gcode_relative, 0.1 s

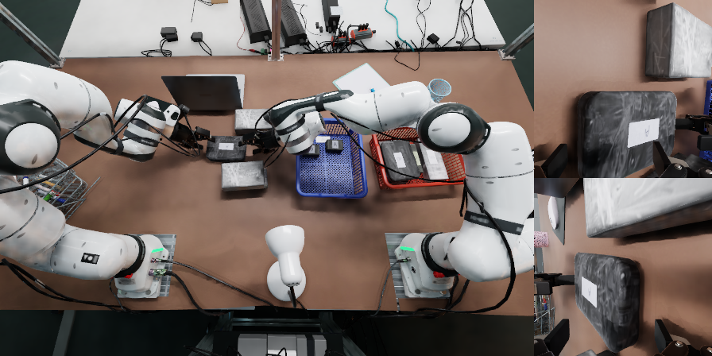R 425 142 48, 0 82 -58, -4 -58 -82, 89. L 445 303 54, 2 -65 -76, 4 -76 65, 88. Camera -11 34 933, 32 2 -95, 0 -100 -2

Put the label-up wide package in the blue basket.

T1 G91 G1 X0.1 Y1.0 Z-1.3 A0.0 B0.0 C0.0 S88.6
T2 G91 G1 X0.0 Y7.7 Z5.8 A0.0 B-0.1 C-0.1 S77.8
